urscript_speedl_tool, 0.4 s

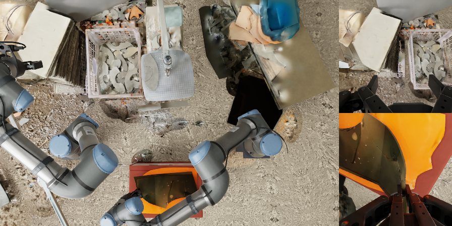R -156 1353 -241, 30 91 27, -89 37 -26, 9. L -612 1027 377, -1 88 48, 100 -1 4, 88. Camera 1736, 1 99 14, 100 -2 0

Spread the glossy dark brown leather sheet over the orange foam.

speedl(in_tool([0.002, 0.036, 0.040, -0.02, 0.16, -0.12]), a=5) # right
rq_move(254) # right
speedl(in_tool([0.000, 0.000, 0.000, 0.00, 0.00, 0.00]), a=5) # left
rq_move(0) # left
